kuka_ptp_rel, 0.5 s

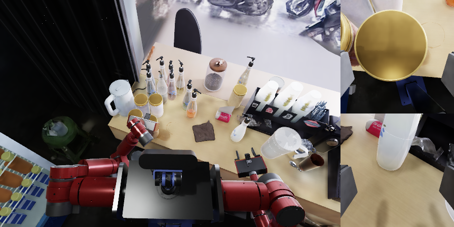R joints 52 -91 78 116 -50 -14 -154, 291 -434 97, 93 1 -37, 13 -95 29, 78. L joints -112 -122 151 -110 21 126 -34, 410 129 207, 47 -14 -87, -28 -96 0, 78. Camera -128 -8 1232, 51 1 -86, 3 -100 0

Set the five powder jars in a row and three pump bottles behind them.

L: PTP_REL {A1 -6.71, A2 1.85, A3 -0.30, A4 12.17, A5 -4.32, A6 -8.85, A7 -10.28}
